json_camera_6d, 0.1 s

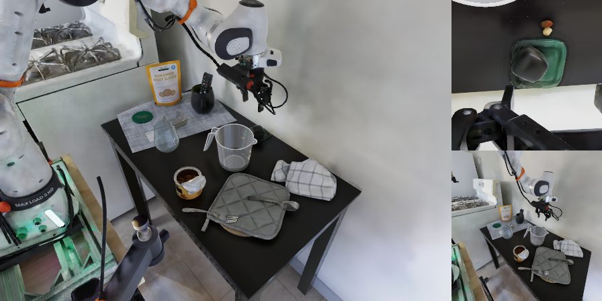R 97 -161 998, 8 68 73, -61 -54 57, 74. Camera 691, -1 -75 -66
{"arm": {"position": [0.097, -0.161, 0.998], "rotation": [-0.785, 0.497, -0.371, -0.614, -0.543, 0.573], "gripper": 0.074}}

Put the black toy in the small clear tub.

{"arm": {"position": [0.105, -0.167, 0.982], "rotation": [-0.781, 0.489, -0.389, -0.619, -0.518, 0.591], "gripper": 0.074}}
